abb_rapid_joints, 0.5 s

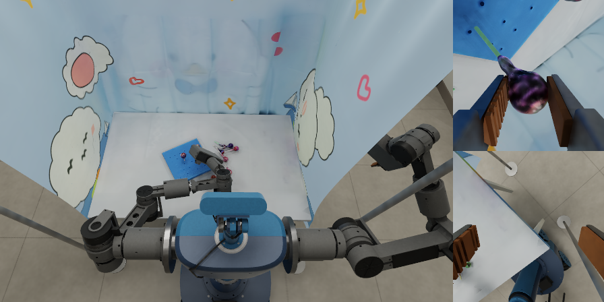R joints 54 19 -100 -70 -121 -100, 300 -494 382, 30 1 -95, -67 -71 -22, 68. L joints 24 107 -60 -12 103 124, 496 143 103, 72 42 -54, 3 77 64, 25. Camera -174 26 1229, 50 -2 -86, 0 -100 2
T_ROB_R: MoveAbsJ [54.1,19.2,-100.1,-69.6,-120.9,-99.9], vmax, fine, tool0;
T_ROB_R: g_MoveTo 68.0;
T_ROB_L: MoveAbsJ [24.4,107.2,-60.3,-11.5,102.9,124.3], vmax, fine, tool0;
T_ROB_L: g_MoveTo 25.2;

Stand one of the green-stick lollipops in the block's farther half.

T_ROB_L: MoveAbsJ [24.6,108.3,-58.7,-11.3,102.1,124.4], vmax, fine, tool0;
T_ROB_L: g_MoveTo 10.5;
